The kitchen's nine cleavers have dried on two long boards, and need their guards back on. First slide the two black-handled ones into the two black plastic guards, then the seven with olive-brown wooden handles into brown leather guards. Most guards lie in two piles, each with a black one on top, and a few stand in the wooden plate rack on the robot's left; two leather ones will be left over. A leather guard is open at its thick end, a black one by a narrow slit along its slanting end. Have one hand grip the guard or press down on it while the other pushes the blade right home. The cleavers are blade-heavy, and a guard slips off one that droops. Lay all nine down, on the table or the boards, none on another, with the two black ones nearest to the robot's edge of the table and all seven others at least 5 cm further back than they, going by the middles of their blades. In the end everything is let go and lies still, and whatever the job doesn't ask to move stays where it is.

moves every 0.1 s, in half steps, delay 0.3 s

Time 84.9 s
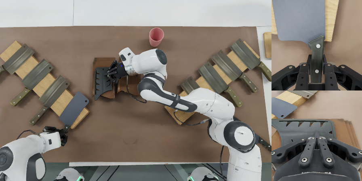C583 R456702295421561491499514599001e598665224 L401710217506599508582499443024e408589107

R502504500 L498498498
R502504500 L498496498
R502504500 L498496498
R502504500 L498496498
R502504500 L498498498
R502504500 L498496498
R502504500 L498496498
R502504500 L498498498
R502504500 L498496498
R502504500 L498498498
R502504500 L498496498
R502504500 L498496498
R502504500 L498496498
R502504500 L498496498
R502504500 L498496498
R502504500 L498482498
R502504500 L500468498
R502504500 L500452500
R502504500 L500440500
R502504500 L500438502
R502504500 L500440504
R502504500 L498456504
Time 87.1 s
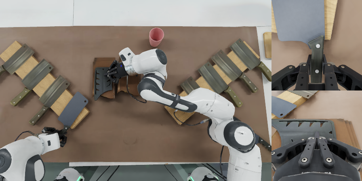C583 R456702295421561491499514599001e598665224 L401707216507599508582499443024e409590104

R502504500 L496470504
R502504500 L496480504
R502504500 L496484504
R502504500 L496484504
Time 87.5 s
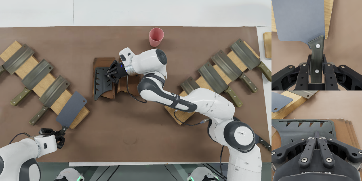C583 R456702295421561491499514599001e598665224 L401702216507599510582500443024e410593099

R502504500 L496484504
R502504500 L496484506
R502504500 L496484506
R502504500 L496484506
R502504500 L496484506
R502504500 L496484506
R502504500 L494486504
R502504500 L492490504
R502504500 L494496502
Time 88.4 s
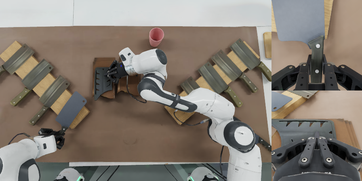C583 R456702295421561491499514599001e598665224 L401701217508599510582499443024e410593098

R502504500 L496500500
R502504500 L496502500
R502504500 L496502500
R502504500 L496502500
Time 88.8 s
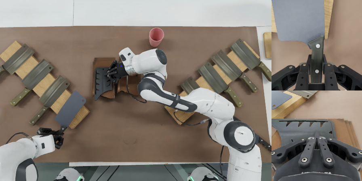C583 R456702295421561491499514599001e598665224 L401699217508599509582499443024e410593098

R502504500 L496502500
R502504500 L496502500
R502504500
R502504500
R502504498
R502504500
R502504500 L502504502
